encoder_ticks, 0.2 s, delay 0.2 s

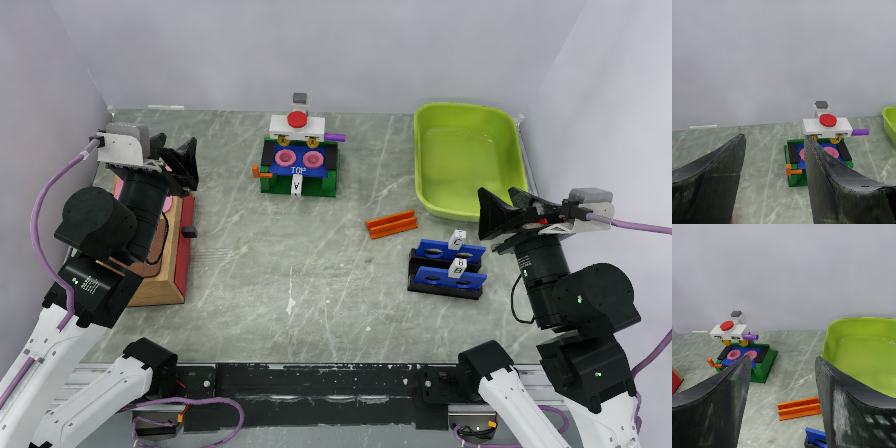R joints 22 21 52 -20 11 8, 191 -260 416, 97 17 19, 20 -96 -19, 49. L joints -27 40 51 0 -17 0, 281 222 414, 97 -15 18, -16 -99 5, 47. Camera -178 0 946, 51 -3 -86, -1 -100 4
2297,2292,2645,1815,2176,2144,49,1744,2504,2625,2052,1851,2051,47

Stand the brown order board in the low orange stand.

2550,2261,2510,2040,2351,1948,46,1953,2457,2632,1884,2049,1982,30
